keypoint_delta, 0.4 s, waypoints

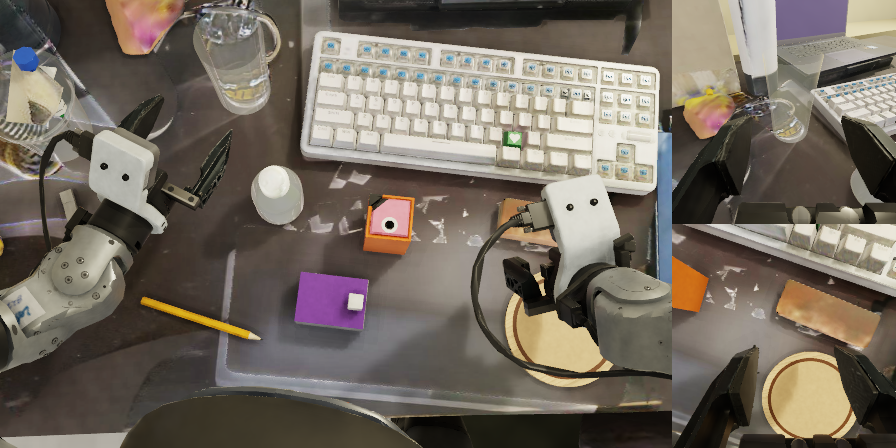R 192 667 124, -13 89 43, 97 4 23, 59. L -134 633 244, 45 16 88, 89 -1 -45, 69. Camera 729, 0 97 23, 100 0 0

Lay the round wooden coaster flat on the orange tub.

R511513497504504497514501493 L502499500505498498497498502
